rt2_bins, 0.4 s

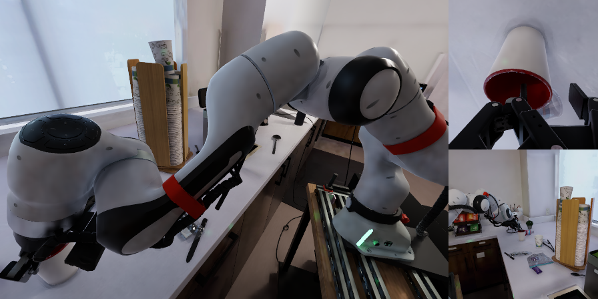R 737 441 123, 47 6 -88, -32 94 -10, 51. Camera 345 552 520, 23 -85 -47, -95 -30 8

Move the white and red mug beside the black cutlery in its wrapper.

0 135 129 115 127 127 128 109
